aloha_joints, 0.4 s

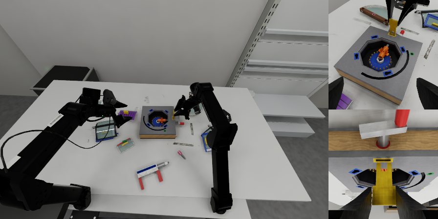R joints 11 138 139 -87 -42 101, 441 -109 114, -4 67 -74, -100 -5 1, 29. L joints -8 80 75 -37 40 35, 354 144 215, 43 -73 -54, -86 -51 0, 87. Camera -59 -33 739, 64 -1 -77, 2 -100 3
[-0.148, 1.396, 1.302, -0.649, 0.706, 0.605, 0.99, 0.201, 2.412, 2.418, -1.510, -0.731, 1.762, 0.33]

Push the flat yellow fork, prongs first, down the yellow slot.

[-0.148, 1.396, 1.302, -0.649, 0.706, 0.605, 1.00, 0.194, 2.389, 2.373, -1.472, -0.758, 1.776, 0.00]
